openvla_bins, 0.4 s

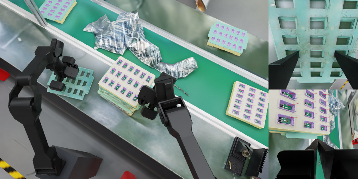R 80 5 726, -17 -33 93, 44 -87 -23, 0. L -358 -55 923, -1 39 92, -23 89 -38, 82. Camera 855, 2 -39 -92

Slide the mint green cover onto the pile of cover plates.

129 128 129 123 128 132 0 128 128 128 128 128 128 244
